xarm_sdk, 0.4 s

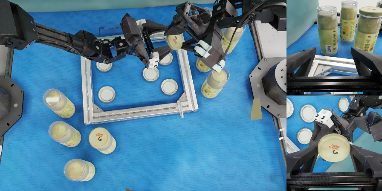R 97 -114 198, 15 64 -75, 31 69 65, 53. L 165 -111 97, 25 -96 -7, -97 -25 0, 62. Camera -255 -12 784, 32 -1 -95, -6 -100 -1
right.set_servo_cartesian([97.0, -114.1, 198.2, 139.0, -5.3, 160.4])
right.set_gripper_position(713)
left.set_servo_cartesian([165.1, -111.0, 97.4, -176.8, -85.8, -78.5])
left.set_gripper_position(833)

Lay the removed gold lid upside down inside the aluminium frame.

right.set_servo_cartesian([66.2, -90.4, 194.0, 130.2, -5.7, 165.5])
right.set_gripper_position(543)
left.set_servo_cartesian([125.1, -64.6, 107.3, -174.4, -81.2, -85.3])
left.set_gripper_position(849)
